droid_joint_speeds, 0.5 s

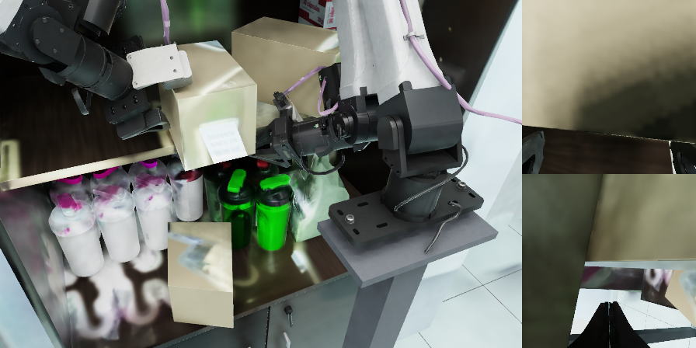R joints -6 136 11 84 -54 27, 264 -202 419, 53 76 -38, 19 -55 -82, 0. L joints -49 109 57 10 3 53, 312 -62 517, 45 -60 -66, -82 3 -58, 85. Camera -287 29 830, 72 -33 -61, -40 -92 3

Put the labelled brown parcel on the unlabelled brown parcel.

[0.04, -0.02, 0.02, 0.01, 0.05, 0.13, 1.00, 0.00, 0.00, 0.00, 0.00, 0.00, 0.00, 0.06]
